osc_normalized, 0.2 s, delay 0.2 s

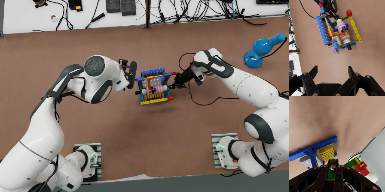R 441 -144 130, -43 67 -61, -86 -10 50, 18. L 472 159 377, 16 -20 -97, -94 25 -21, 88. Camera 237 72 1203, 14 -1 -99, -7 -100 0

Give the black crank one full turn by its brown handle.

[0.008, -0.003, 0.007, 0.012, -0.002, -0.009, 0.92, 0.000, 0.000, 0.000, 0.000, 0.000, 0.000, -1.00]
